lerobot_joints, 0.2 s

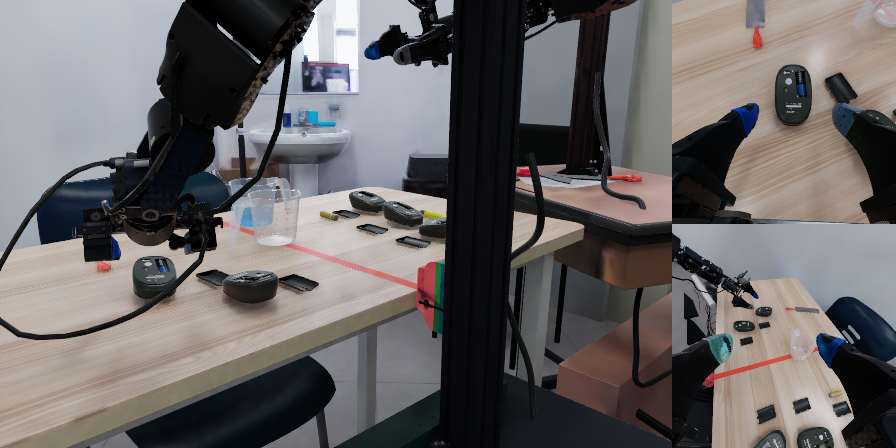R joints 23 82 -41 104 52 44 10, 275 -110 324, 32 90 -29, 95 -31 9, 91. L joints -4 -53 40 54 -42 -25 -20, 290 300 72, 75 -34 -57, -42 -91 0, 80. Camera -405 620 289, 71 -66 -24, -68 -73 0
{"right_j1.pos": 23.5, "right_j2.pos": 81.8, "right_j3.pos": -40.6, "right_j4.pos": 104.4, "right_j5.pos": 52.5, "right_j6.pos": 44.4, "right_j7.pos": 10.4, "right_grip.pos": 100, "left_j1.pos": -3.8, "left_j2.pos": -53.5, "left_j3.pos": 39.6, "left_j4.pos": 54.2, "left_j5.pos": -42.2, "left_j6.pos": -25.5, "left_j7.pos": -20.0, "left_grip.pos": 88}

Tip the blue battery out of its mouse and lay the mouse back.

{"right_j1.pos": 23.5, "right_j2.pos": 81.8, "right_j3.pos": -40.6, "right_j4.pos": 104.4, "right_j5.pos": 52.5, "right_j6.pos": 44.4, "right_j7.pos": 10.4, "right_grip.pos": 100, "left_j1.pos": -4.3, "left_j2.pos": -52.8, "left_j3.pos": 39.7, "left_j4.pos": 53.1, "left_j5.pos": -41.8, "left_j6.pos": -25.9, "left_j7.pos": -20.9, "left_grip.pos": 88}
